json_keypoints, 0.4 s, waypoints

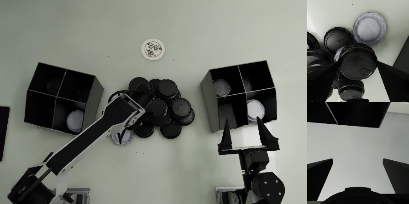R 243 -273 205, 100 6 -6, -6 99 -8, 88. L 281 73 83, 13 3 -99, 10 99 4, 82. Camera 151 -2 856, 23 -1 -97, -2 -100 1
{"right": {"points": [123.3, -280.4, 212.2, 246.3, -326.9, 209.1, 239.4, -219.7, 200.3]}, "left": {"points": [265.1, 69.3, 202.1, 286.0, 123.5, 85.5, 275.6, 22.4, 81.0]}}

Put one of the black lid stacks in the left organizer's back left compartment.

{"right": {"points": [167.8, -240.4, 243.6, 288.1, -264.9, 196.3, 252.5, -165.0, 177.0]}, "left": {"points": [296.0, 123.7, 291.4, 305.7, 172.8, 173.2, 311.2, 81.9, 171.1]}}
